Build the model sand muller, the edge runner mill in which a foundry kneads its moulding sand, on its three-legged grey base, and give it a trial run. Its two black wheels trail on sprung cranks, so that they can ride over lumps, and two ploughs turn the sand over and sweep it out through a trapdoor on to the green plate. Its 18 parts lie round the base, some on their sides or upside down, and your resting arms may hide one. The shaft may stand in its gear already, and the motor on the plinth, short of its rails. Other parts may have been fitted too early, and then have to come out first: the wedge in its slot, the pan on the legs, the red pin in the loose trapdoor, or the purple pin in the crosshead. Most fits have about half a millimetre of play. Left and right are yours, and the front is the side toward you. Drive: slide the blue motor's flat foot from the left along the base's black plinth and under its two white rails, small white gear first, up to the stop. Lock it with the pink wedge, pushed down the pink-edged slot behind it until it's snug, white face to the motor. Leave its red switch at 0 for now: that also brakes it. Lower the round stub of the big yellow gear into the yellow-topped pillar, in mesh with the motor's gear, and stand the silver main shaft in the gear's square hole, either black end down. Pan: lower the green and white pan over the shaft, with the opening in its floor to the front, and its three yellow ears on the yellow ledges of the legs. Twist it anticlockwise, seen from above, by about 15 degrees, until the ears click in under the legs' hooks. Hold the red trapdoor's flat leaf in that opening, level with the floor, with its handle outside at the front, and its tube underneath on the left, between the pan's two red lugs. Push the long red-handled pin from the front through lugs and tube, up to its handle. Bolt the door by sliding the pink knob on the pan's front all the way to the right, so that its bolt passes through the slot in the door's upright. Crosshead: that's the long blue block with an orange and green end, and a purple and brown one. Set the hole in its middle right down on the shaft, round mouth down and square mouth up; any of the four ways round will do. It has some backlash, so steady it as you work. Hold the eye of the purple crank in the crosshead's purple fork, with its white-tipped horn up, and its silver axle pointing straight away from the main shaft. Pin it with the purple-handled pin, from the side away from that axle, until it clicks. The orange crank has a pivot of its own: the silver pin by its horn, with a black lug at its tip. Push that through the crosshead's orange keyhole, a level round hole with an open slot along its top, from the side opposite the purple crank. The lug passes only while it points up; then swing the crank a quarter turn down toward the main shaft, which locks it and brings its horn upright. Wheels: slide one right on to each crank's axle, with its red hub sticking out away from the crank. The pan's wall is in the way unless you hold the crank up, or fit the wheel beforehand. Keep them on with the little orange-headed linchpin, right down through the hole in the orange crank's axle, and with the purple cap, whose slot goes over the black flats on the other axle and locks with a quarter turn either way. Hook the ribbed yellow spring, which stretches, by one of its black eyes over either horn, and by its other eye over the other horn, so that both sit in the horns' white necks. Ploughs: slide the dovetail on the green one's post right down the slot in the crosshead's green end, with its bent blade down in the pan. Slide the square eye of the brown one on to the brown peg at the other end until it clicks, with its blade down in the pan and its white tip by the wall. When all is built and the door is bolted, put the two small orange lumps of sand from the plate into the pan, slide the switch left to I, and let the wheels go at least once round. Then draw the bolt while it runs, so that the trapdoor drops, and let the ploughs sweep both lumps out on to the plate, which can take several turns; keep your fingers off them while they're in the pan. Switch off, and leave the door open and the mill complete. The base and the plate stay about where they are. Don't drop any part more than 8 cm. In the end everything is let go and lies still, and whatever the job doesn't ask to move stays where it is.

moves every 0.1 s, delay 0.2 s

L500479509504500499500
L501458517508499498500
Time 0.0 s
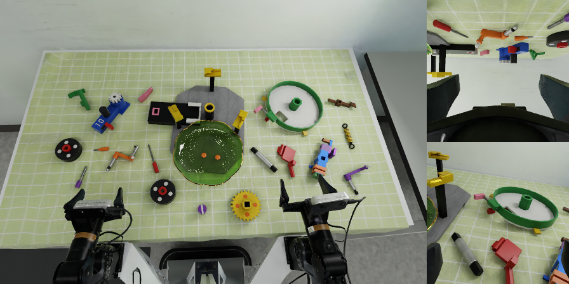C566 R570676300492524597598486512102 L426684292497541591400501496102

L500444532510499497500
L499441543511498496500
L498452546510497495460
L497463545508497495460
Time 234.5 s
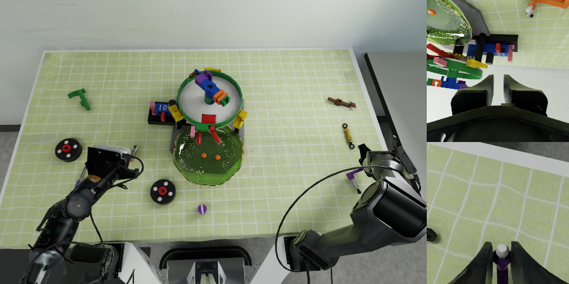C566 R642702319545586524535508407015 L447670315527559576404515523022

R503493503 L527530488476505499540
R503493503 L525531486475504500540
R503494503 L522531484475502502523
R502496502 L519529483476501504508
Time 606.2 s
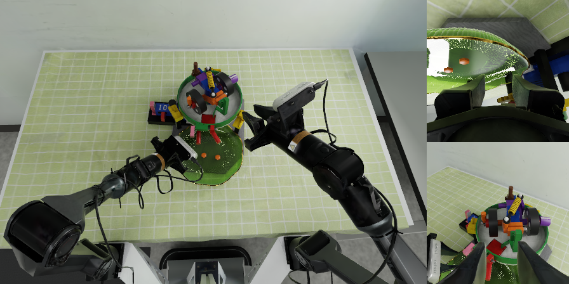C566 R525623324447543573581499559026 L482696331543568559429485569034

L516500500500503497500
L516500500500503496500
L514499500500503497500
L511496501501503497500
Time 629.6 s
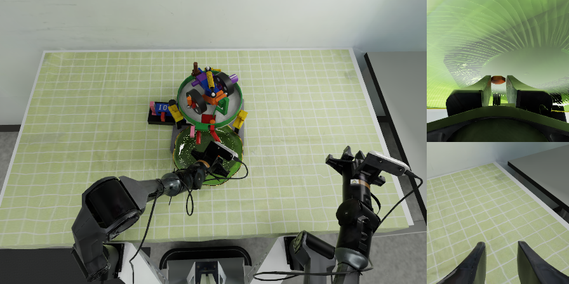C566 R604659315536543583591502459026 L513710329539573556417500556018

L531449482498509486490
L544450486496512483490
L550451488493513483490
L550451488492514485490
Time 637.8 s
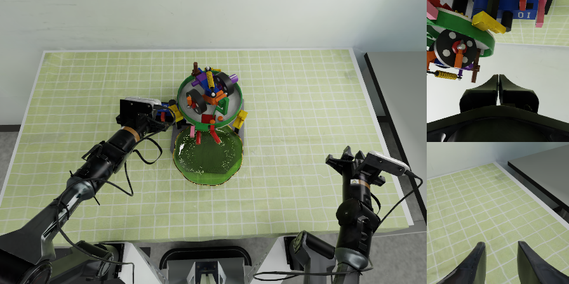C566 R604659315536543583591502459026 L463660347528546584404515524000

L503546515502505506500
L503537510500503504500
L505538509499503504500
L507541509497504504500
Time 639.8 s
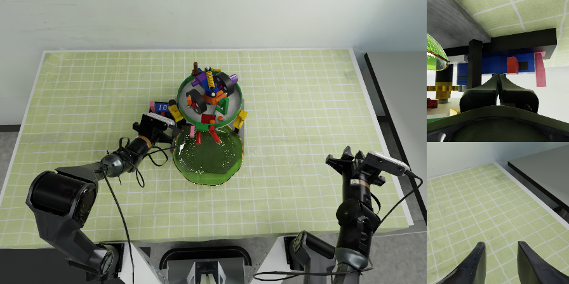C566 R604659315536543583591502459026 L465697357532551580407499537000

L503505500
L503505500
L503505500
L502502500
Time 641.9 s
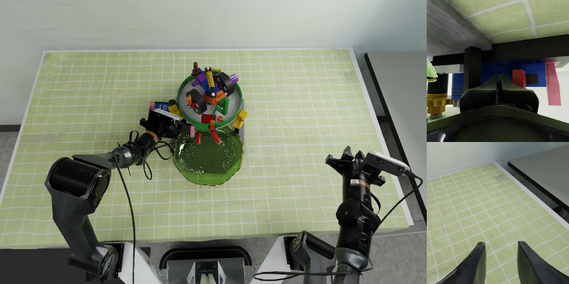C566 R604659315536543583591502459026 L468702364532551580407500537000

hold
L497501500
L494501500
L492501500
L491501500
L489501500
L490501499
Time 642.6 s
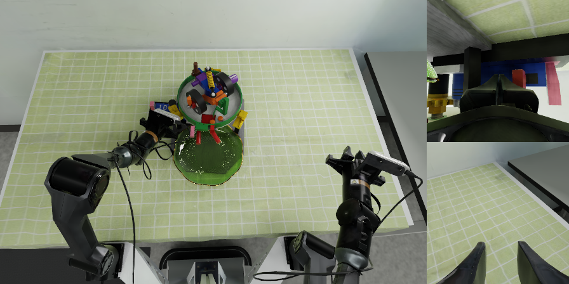C566 R604659315536543583591502459026 L468702364533551580408499538000

L489502499
L489502498
L487502498
L485503499
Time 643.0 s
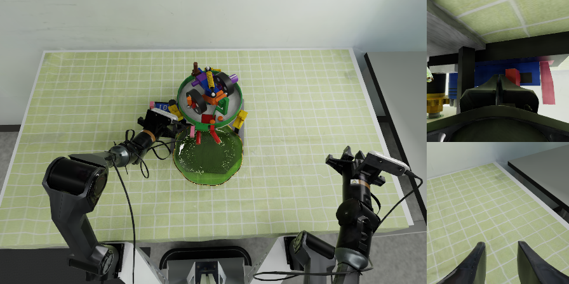C566 R604659315536543583591502459026 L466702364534550580408499540000

L483504500498496500500
L482504500498495500500
L483504500498495500500
L483504500498495500500
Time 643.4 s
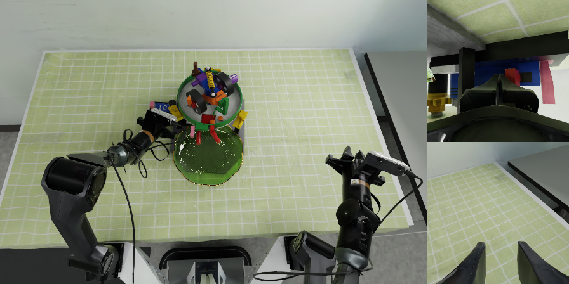C566 R604659315536543583591502459026 L466702364535550579409499542000

L483504500498495500500
L484504500498495500500
L486503500498496500500
L493502500
L496501500
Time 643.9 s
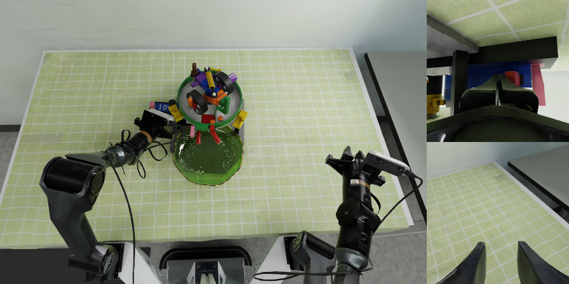C566 R604659315536543583591502459026 L463703364533550580408499539000

L497501500
L497500500
L497500500
L497501500
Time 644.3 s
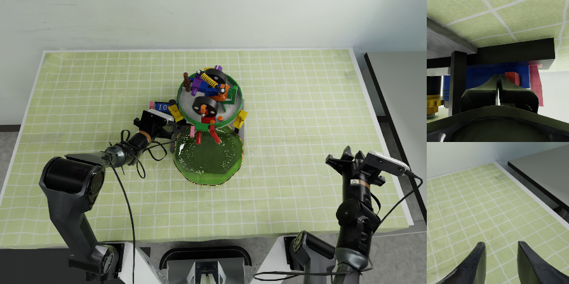C566 R604659315536543583591502459026 L463703364533550580408499538000

L498500500
L498500500
L498500500
L498500501
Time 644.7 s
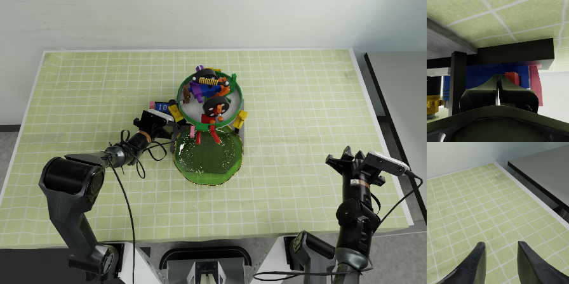C566 R604659315536543583591502459026 L463703364533551580408499538000

L498500501
L501497497500500500500
L504494493501501500500
L500486483
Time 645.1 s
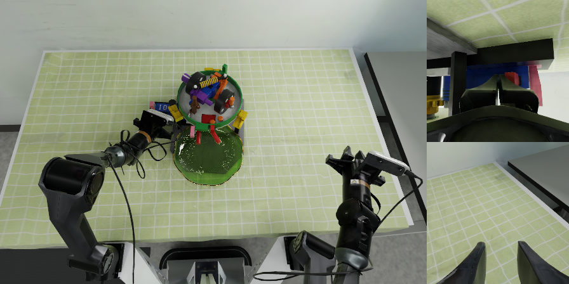C566 R604659315536543583591502459026 L463703364532551580408499538000

L497478475501502499500
L498465468500504499500
L502454465499506499500
L519456465494506501500
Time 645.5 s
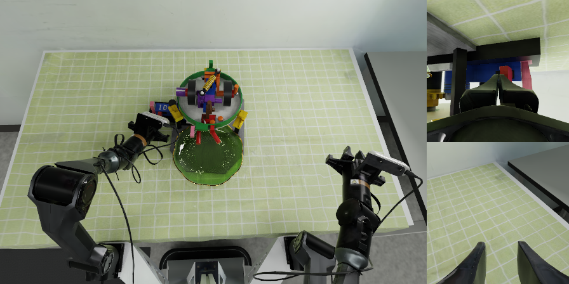C566 R604659315536543583591502459026 L458699358530552580406500535000

L532463466489504504500
L543474472486500506500
L548478479487497506500
L541483486492498504500
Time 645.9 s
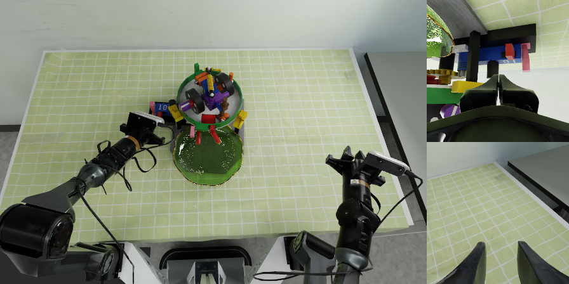C566 R604659315536543583591502459026 L460686348529559575406503534000

L541484485494497503500
L545483482494496503500
L548482480494495503500
L547482477495495503500
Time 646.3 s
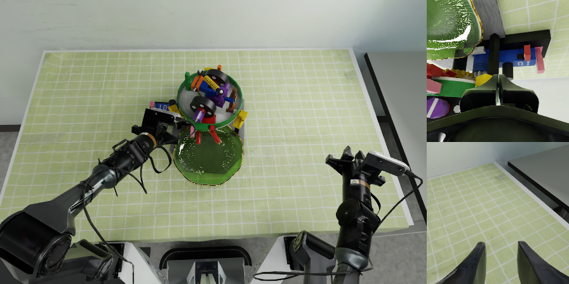C566 R604659315536543583591502459026 L470681344520570569403502525000

L541487476496495503500
L536489477497496503500
L532491481498497503500
L527492485
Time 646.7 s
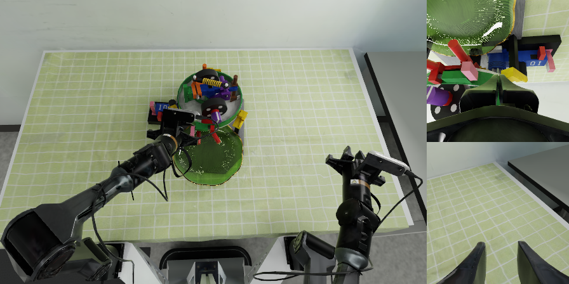C566 R604659315536543583591502459026 L481675337511575565401502515000

L526495489500500502500
L525498491501500501500
L525499493501500501500
L524500494502501501500
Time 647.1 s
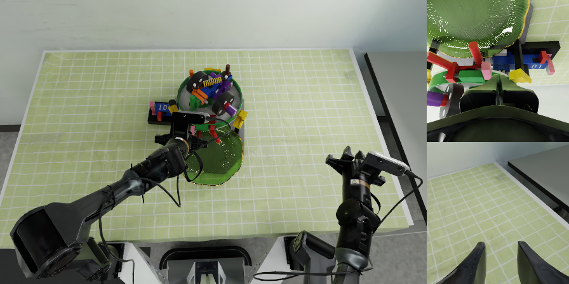C566 R604659315536543583591502459026 L486674334506577563400500508000

L523499495502501501500
L522499495502501500500
L522498495502501500500
L520498495502502501500
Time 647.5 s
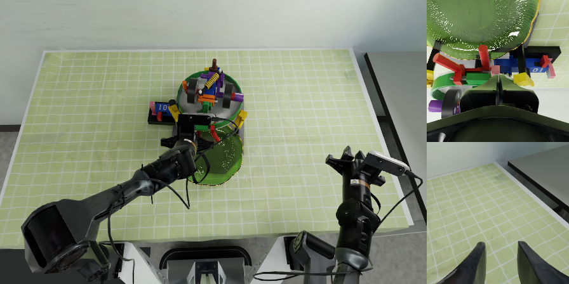C566 R604659315536543583591502459026 L489674332502578563400501503000

L518497496503504501500
L516497497503505501500
L515497497503505501500
L515497497503505501500
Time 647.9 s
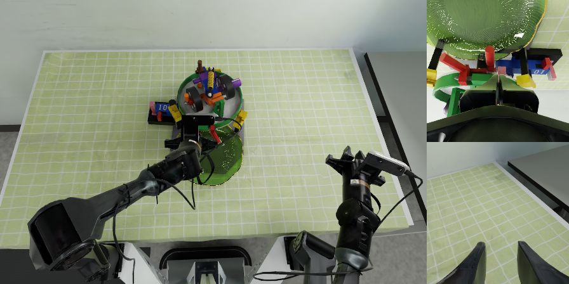C566 R604659315536543583591502459026 L492675332501578562400501501000

L515498497503505501500
L512498498502504501500
L507499499
L503499500
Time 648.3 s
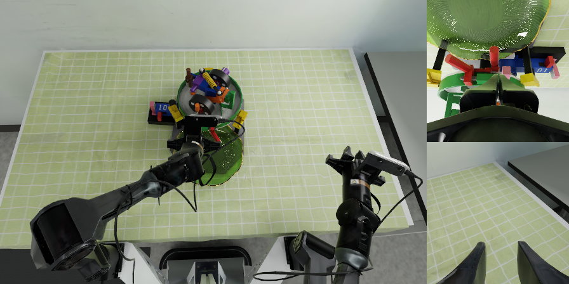C566 R604659315536543583591502459026 L494674331502577564400500503000

hold
hold
hold
hold
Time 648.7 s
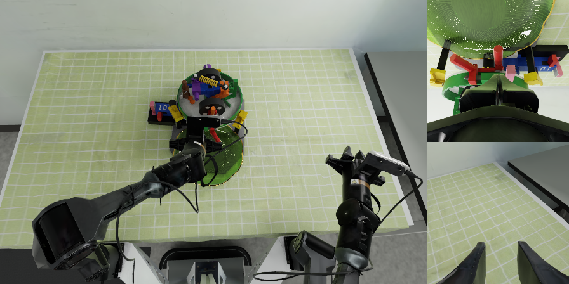C566 R604659315536543583591502459026 L495674331503577564400500504000

hold
hold
hold
hold
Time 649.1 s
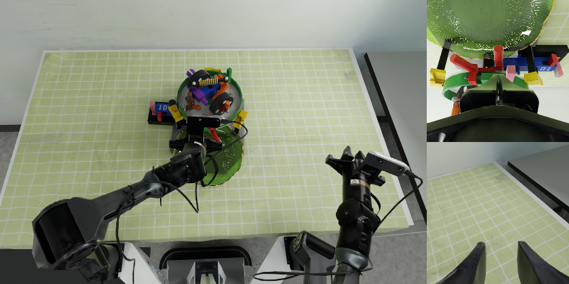C566 R604659315536543583591502459026 L495674331503577564400500504000

hold
hold
hold
hold
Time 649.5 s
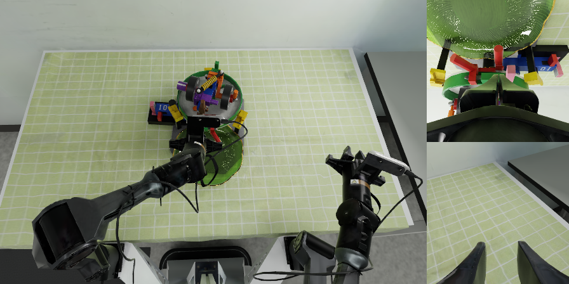C566 R604659315536543583591502459026 L495674331503577564400500504000

hold
hold
hold
hold
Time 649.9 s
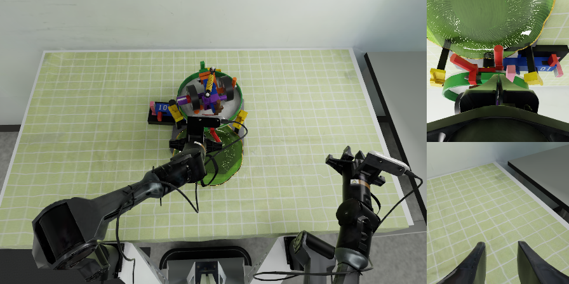C566 R604659315536543583591502459026 L495674331503577564400500504000

hold
hold
hold
hold
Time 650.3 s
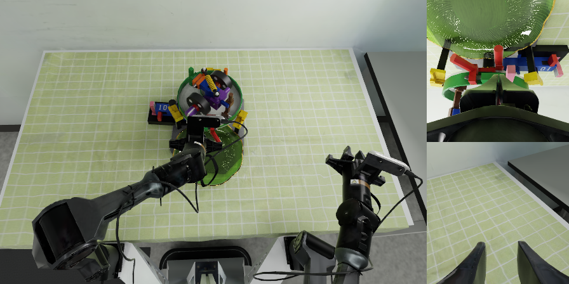C566 R604659315536543583591502459026 L495674331503577564400500504000

hold
hold
hold
hold
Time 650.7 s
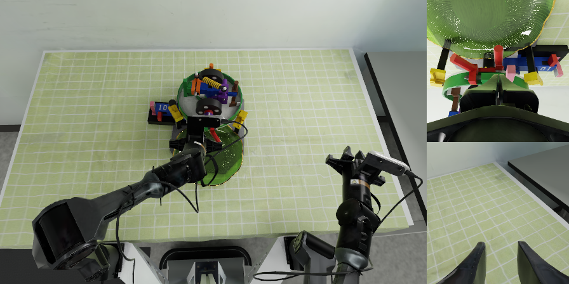C566 R604659315536543583591502459026 L495674331503577564400500504000

hold
hold
hold
hold
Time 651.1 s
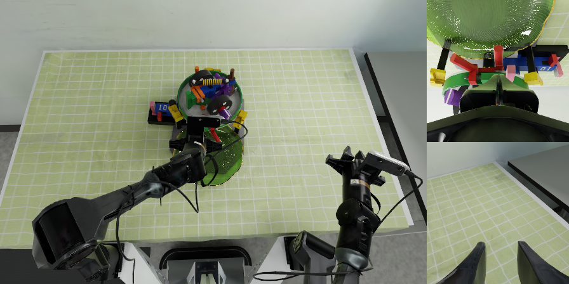C566 R604659315536543583591502459026 L495674331503577564400500504000

hold
hold
hold
hold
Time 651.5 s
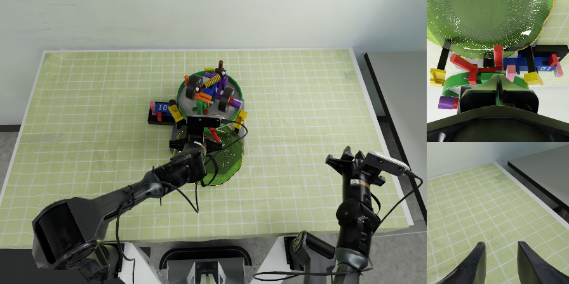C566 R604659315536543583591502459026 L495674331503577564400500504000

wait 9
L500505504
L501509508
L500512511
L501508509
L501506508
L501505508
L501507508
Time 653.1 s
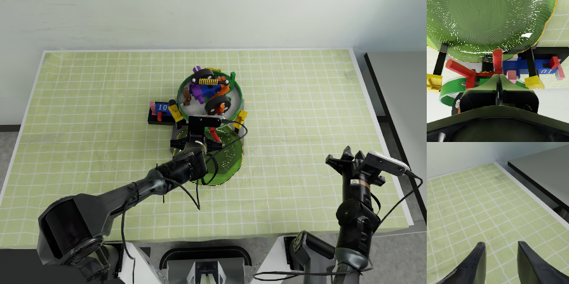C566 R604659315536543583591502459026 L495677333502577563400499504000

L501508508
L501507508
L501506507
L501504506
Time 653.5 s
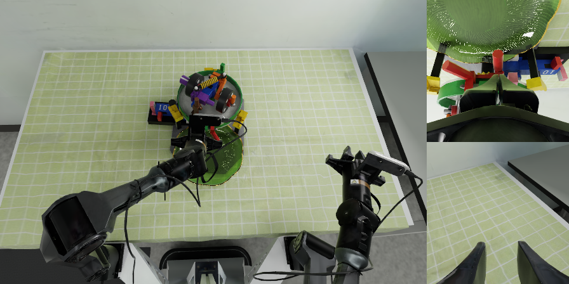C566 R604659315536543583591502459026 L495679335502577564400498505000

L501503504
L501501503
L501500502
L501500502
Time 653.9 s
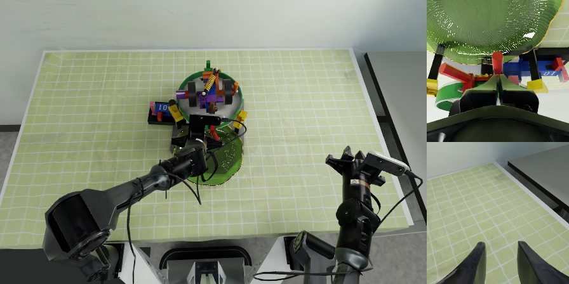C566 R604659315536543583591502459026 L495681336502577563400498505000

L501500502
hold
hold
hold
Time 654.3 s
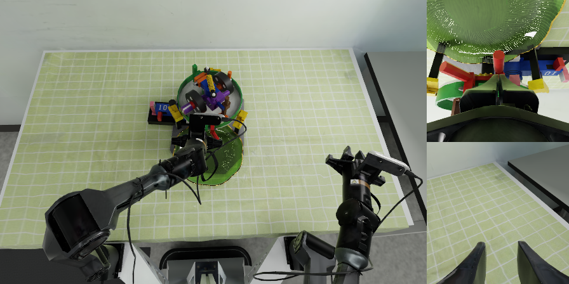C566 R604659315536543583591502459026 L495681337503577564400499505000

hold
L496501500
L493501500
L491501500
